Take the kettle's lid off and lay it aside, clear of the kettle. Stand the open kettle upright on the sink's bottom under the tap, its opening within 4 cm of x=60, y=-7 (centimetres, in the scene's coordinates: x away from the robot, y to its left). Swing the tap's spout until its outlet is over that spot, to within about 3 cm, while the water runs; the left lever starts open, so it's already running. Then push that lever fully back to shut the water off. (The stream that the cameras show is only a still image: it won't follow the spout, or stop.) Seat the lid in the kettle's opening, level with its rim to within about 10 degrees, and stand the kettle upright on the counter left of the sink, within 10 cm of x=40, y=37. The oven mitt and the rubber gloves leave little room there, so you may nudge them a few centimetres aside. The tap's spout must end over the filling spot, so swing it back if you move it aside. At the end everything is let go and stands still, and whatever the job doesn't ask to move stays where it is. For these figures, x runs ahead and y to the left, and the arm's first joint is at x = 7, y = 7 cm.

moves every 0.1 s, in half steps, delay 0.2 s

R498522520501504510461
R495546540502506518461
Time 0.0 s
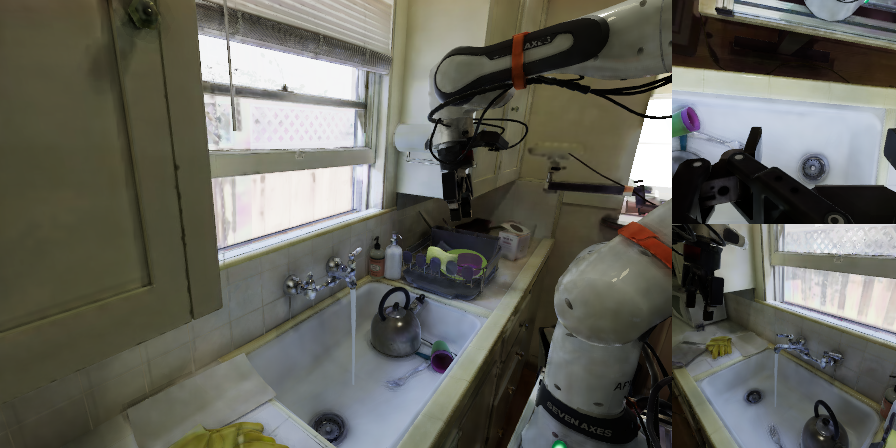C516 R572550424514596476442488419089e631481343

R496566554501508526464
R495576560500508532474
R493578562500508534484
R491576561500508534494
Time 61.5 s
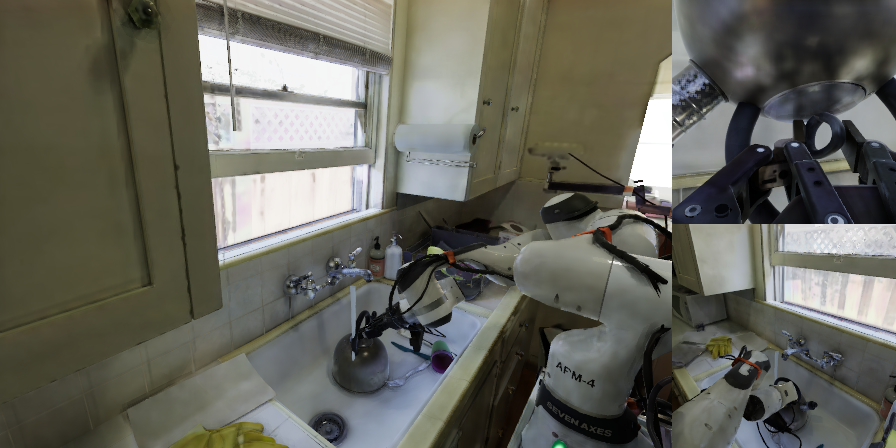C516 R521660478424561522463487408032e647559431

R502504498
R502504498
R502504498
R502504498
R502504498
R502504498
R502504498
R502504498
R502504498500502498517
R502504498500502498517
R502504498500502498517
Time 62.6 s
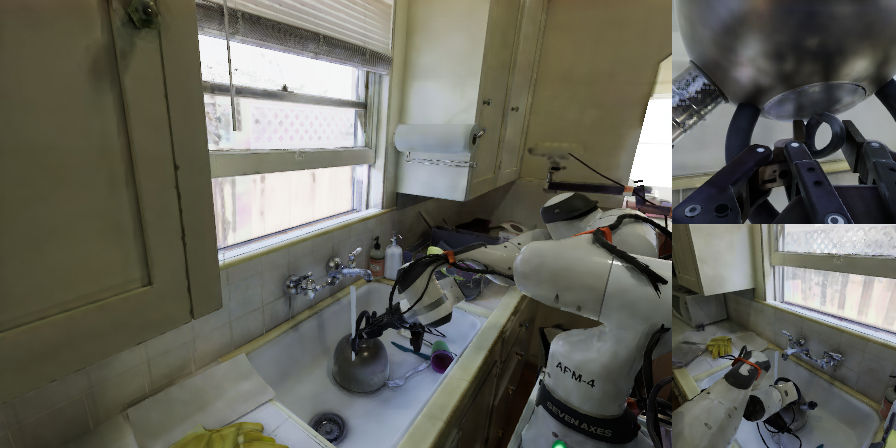C516 R521660478424561522463487408032e647559432

R500498502500500500510
R500498504
R500496504
R500496504
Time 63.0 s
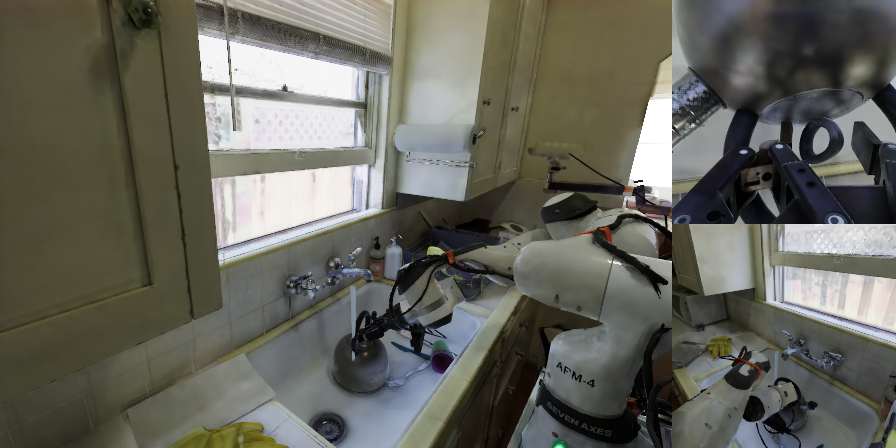C516 R522661477424561522463487408049e647558431

R498496502
R498496502
R498496502
R498496502
R498496502
R517488494
R536480484
R551470478508494499500
R560458469514488500500
R550450470525476497500
R535448474535468496500
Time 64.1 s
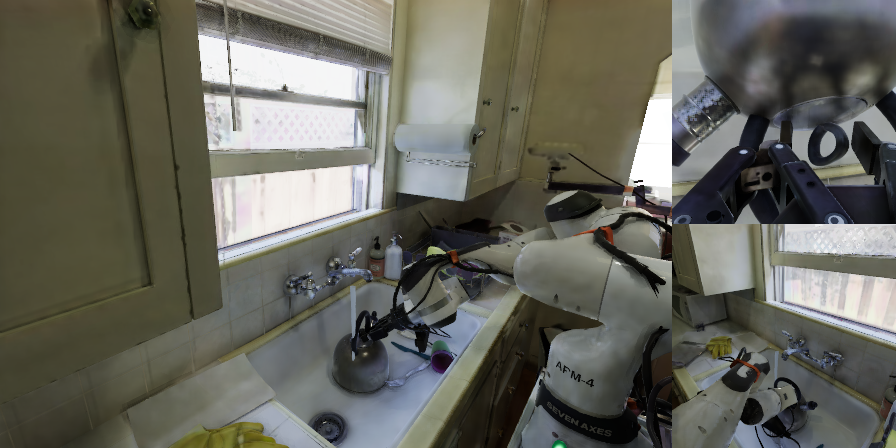C516 R528661477426563523462489408049e650556429

R523450479539462495500
R512454481543460495500
R510456485543458495500
R510458487543458495500
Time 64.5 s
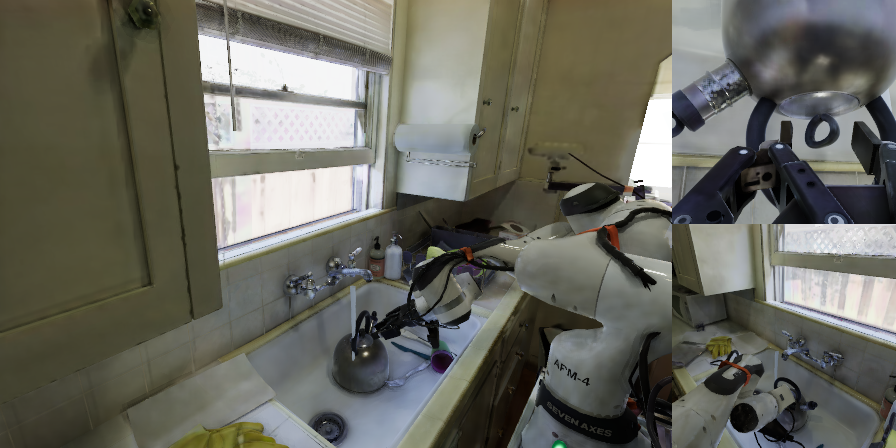C516 R533656476425562522475504403049e655551426

R510458487543458495500
R507458489543456495500
R505458489541454495500
R503458490539454495500
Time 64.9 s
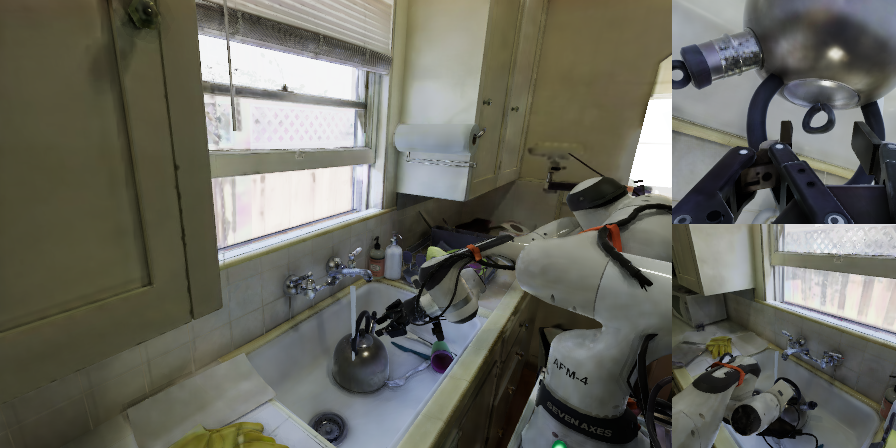C516 R535652477423561519494523403049e657547424

R501458494537452494500
R496456498535452496500
R492454503533450496500
R489454507531448496500
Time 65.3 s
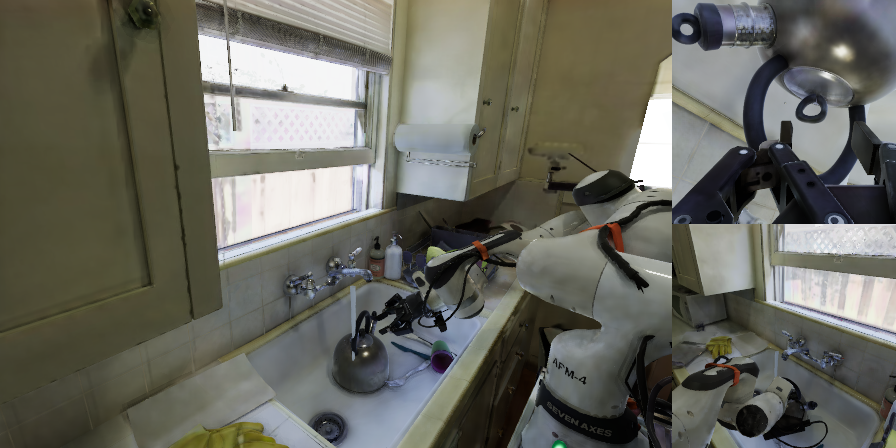C516 R536649475422562512516538409049e658543422

R487454509529446495500
R485456508525446497500
R483460510523444497500
R479462510519444496500
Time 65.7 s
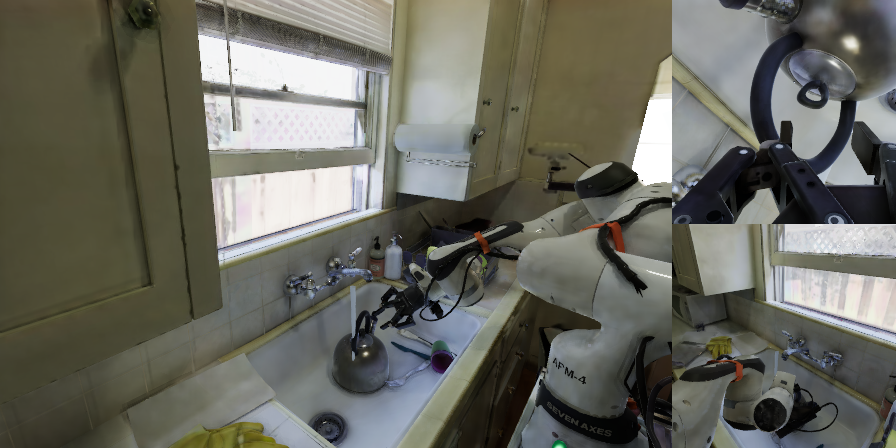C516 R535645476423564499538546420049e657539422

R477466511519444494500
R472468513517444494500
R472470515517444494500
R474472515515442494500
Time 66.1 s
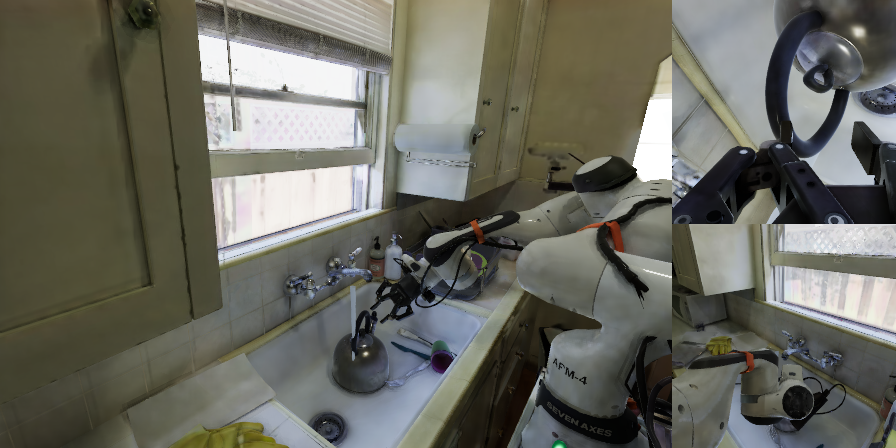C516 R533641477427567483559547435049e654536424

R476472515515442494500
R480474518515444494500
R486480514512458497500
R494488513510474499500
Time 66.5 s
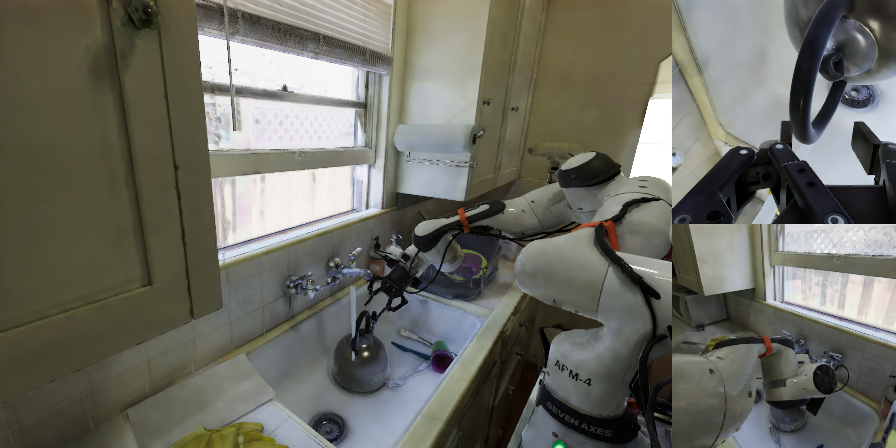C516 R529638478437571467576546454049e647535428

R501494508508484503500
R506498503507490505500
R508500501507492505500
R506500501505492505500
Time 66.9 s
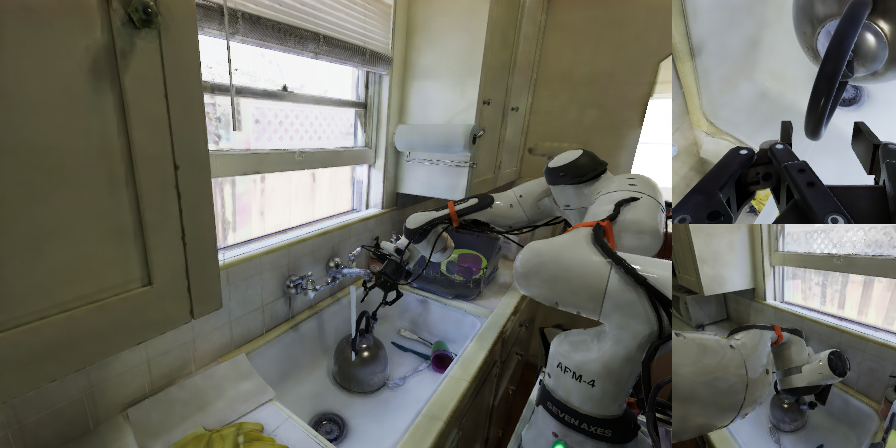C516 R527636479442573464580545461049e643534430

R504498498504494504500
R502496498502496504500
R498496500
R494496499
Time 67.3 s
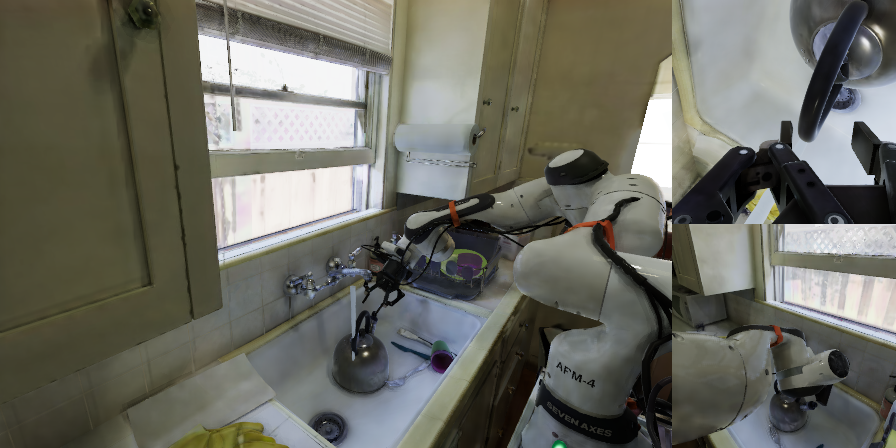C516 R529637479443574464582546465049e643534430

R492496499
R492498499
R496500500
hold
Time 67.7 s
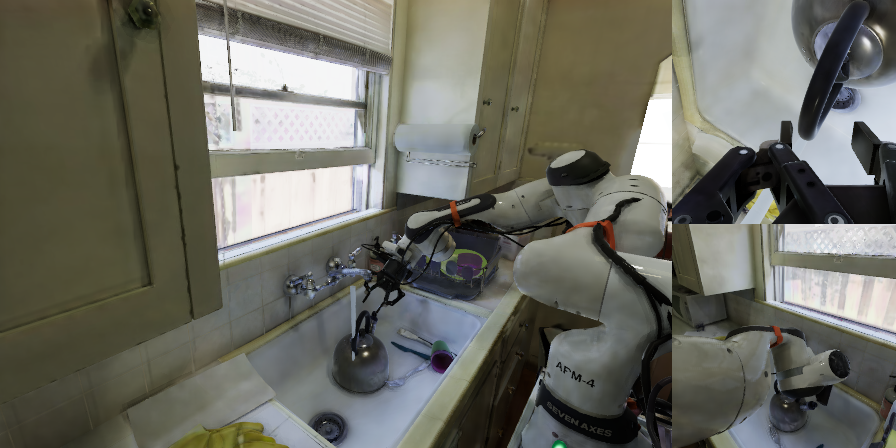C516 R528636479442573464581548466049e644534430

hold
hold
hold
hold
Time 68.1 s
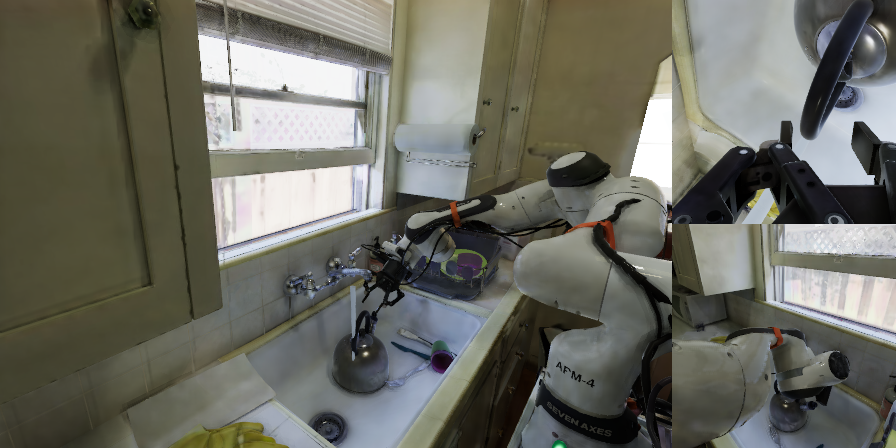C516 R528636479441572463581548466049e643536431

hold
R479520491500502498500
R459540485500504498500
R450552480
R448560480500506498500
R459550485500508498500
R474536495500508496500
R488524503502508496500
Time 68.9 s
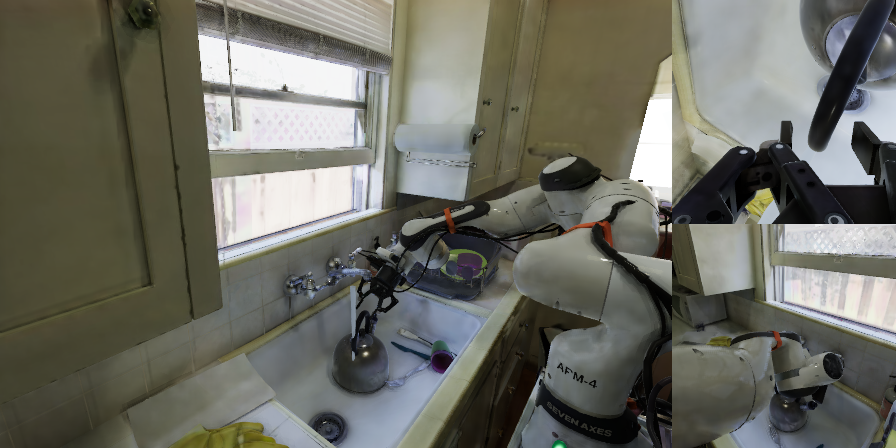C516 R521642475441572462581548466049e641538433

R495516507502508496500
R499512510502506496460
R499512508502506496460
R499512508502506496460
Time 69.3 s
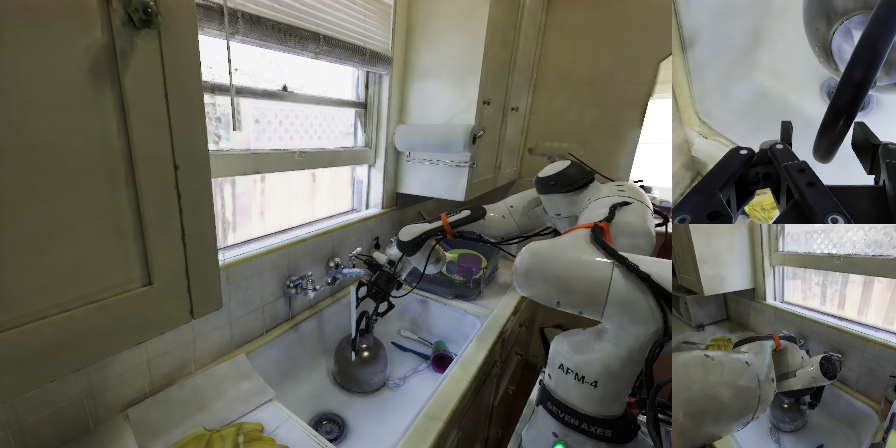C516 R520644475441572463580549466046e640540434

R497512506502506496464
R498510504500506496474
R496508504502504496480
R498508502502502496479
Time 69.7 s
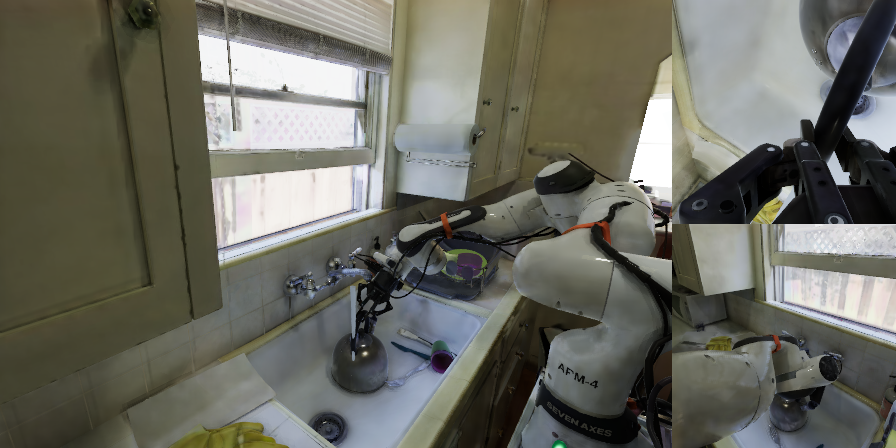C516 R520644475441572464580548464021e640540434

R500508502502502496479
R502508500
R502508500
R504508500
